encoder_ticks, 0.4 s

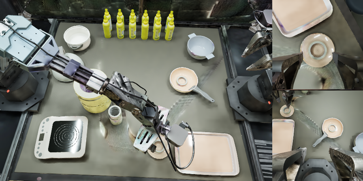R joints 2 -62 40 -2 82 1, -3 -323 267, -2 51 -86, 100 4 0, 43. L joints -19 35 -15 -7 48 16, -200 -78 66, -21 -35 -91, -87 49 2, 54. Camera -368 2 730, 48 0 -88, 4 -100 2
2075,1346,2500,2030,2983,2064,43,1827,2445,1879,1973,2597,2225,54

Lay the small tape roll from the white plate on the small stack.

2075,1346,2500,2030,2983,2064,44,1826,2494,1886,1961,2552,2235,55
